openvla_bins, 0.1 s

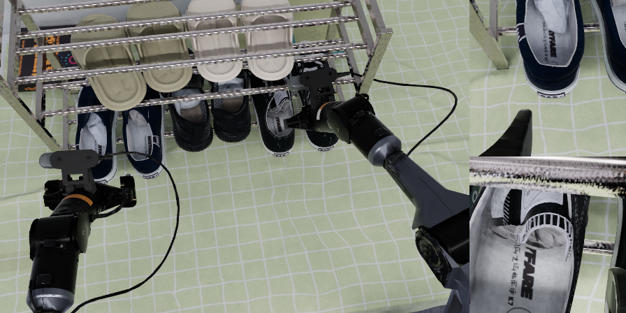R 156 -85 1017, -17 -6 98, 97 -20 16, 6. L -248 47 869, -4 -27 96, 100 -5 2, 99. Camera 1017, 0 -41 -91

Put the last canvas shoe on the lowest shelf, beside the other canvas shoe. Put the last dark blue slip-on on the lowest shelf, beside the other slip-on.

128 128 128 128 128 128 0 128 128 128 128 128 128 255
